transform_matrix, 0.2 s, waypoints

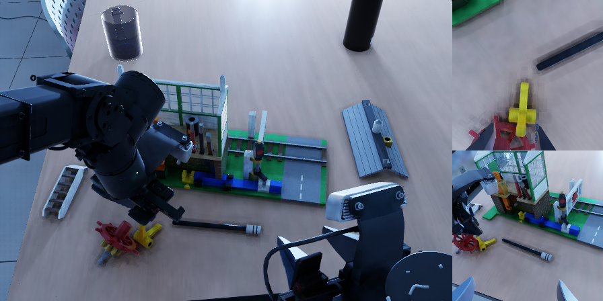R 220 -77 174, 83 44 -34, 37 -90 -24, 59. L 348 132 67, 19 -10 -98, -62 -78 -5, 29. Camera -55 22 601, 70 -2 -72, -3 -100 0
right matrix: 0.409 0.370 0.834 0.220 -0.078 -0.897 0.436 -0.077 0.909 -0.244 -0.337 0.174; gripper: 0.059
left matrix: 0.759 -0.622 0.193 0.348 -0.617 -0.781 -0.096 0.132 0.210 -0.046 -0.977 0.067; gripper: 0.029

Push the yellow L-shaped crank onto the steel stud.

right matrix: 0.357 0.244 0.902 0.206 -0.255 -0.903 0.345 -0.095 0.899 -0.353 -0.260 0.183; gripper: 0.058
left matrix: 0.759 -0.629 0.168 0.344 -0.622 -0.777 -0.099 0.131 0.193 -0.029 -0.981 0.064; gripper: 0.030
